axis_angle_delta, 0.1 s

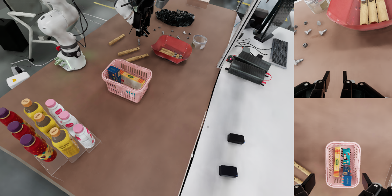R 557 -542 461, -1 0 -100, 6 -100 0, 91. L 326 22 70, 66 29 -70, 5 -94 -35, 29. Camera 847 -1137 852, -22 55 -80, 89 45 6

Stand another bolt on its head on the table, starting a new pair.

left position: 1.9 7.1 1.4; rotation: 0.37 0.82 -0.43 27.7; gripper: 2.9
